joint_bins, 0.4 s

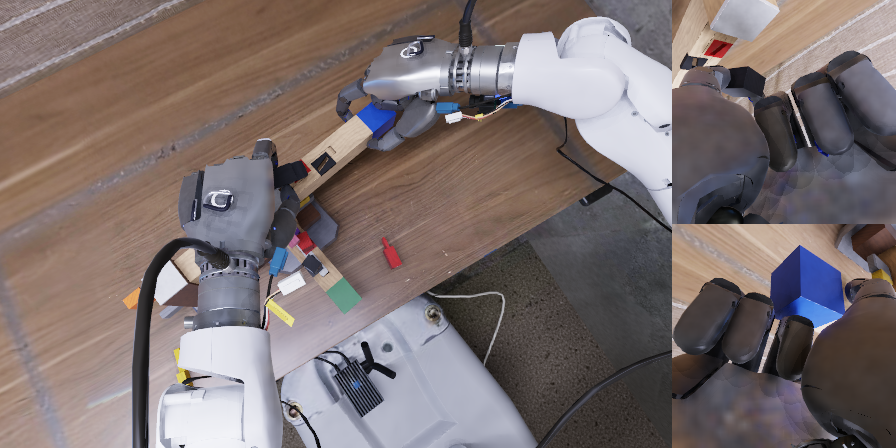R joints -38 -38 -8 -95 -25 19 48, 585 -170 190, -5 52 -86, -99 -11 -1, 34, tips -24 -142 236, -20 -181 236, -4 -138 138, 19 -142 130, 32 -145 124. L joints 36 30 37 -128 62 25 -44, 561 -29 269, 27 -30 -91, 95 -4 30, 20, tips -46 152 227, -45 180 228, -18 138 131, 4 142 127, 22 144 123. Camera 386 2 768, 18 -11 -98, -54 -84 0

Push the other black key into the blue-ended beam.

128 128 128 128 128 128 128 0 128 128 128 128 128 128 128 128 128 128 128 128 128 128 128 84 144 155 141 139 63 123 0 128 128 128 128 128 128 128 128 128 128 128 128 128 128 128
